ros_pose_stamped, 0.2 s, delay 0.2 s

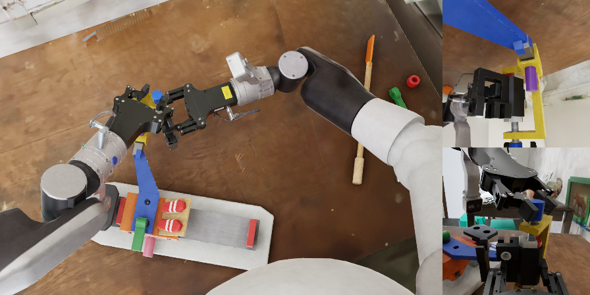R 477 -40 139, 9 100 3, 99 -9 6, 46. L 486 -26 226, 54 -68 -50, 80 60 4, 30. Camera 154 5 979, 25 -12 -96, -44 -90 0
right_pose: {position: {x: 0.4766, y: -0.0402, z: 0.1386}, orientation: {x: -0.498, y: -0.485, z: -0.544, w: 0.470}}
right_gripper: {position: 0.0458}
left_pose: {position: {x: 0.4859, y: -0.0255, z: 0.2257}, orientation: {x: 0.396, y: 0.770, z: -0.205, w: 0.456}}
left_gripper: {position: 0.0303}

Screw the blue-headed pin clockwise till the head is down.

right_pose: {position: {x: 0.4768, y: -0.0402, z: 0.1385}, orientation: {x: -0.498, y: -0.485, z: -0.544, w: 0.470}}
right_gripper: {position: 0.0005}
left_pose: {position: {x: 0.4809, y: -0.0306, z: 0.2276}, orientation: {x: 0.369, y: 0.783, z: -0.189, w: 0.463}}
